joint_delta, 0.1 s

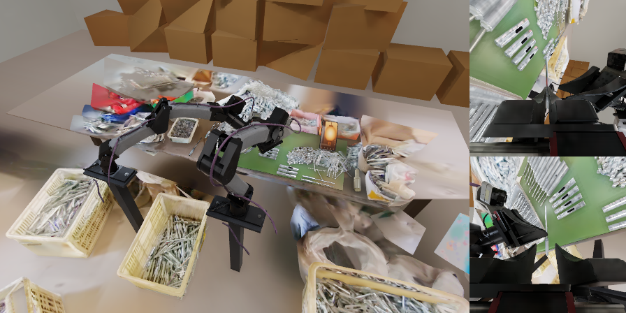R joints -17 63 43 -33 -23 31, 274 -305 127, 65 21 -73, -43 -69 -58, 42. L joints -51 157 142 -21 41 -57, 308 -279 89, -13 -89 -44, -19 -41 89, 3. Camera -500 -481 839, 66 25 -71, 35 -94 0

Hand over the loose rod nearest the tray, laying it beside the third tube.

R500500500500500500501 L500499500503497501497
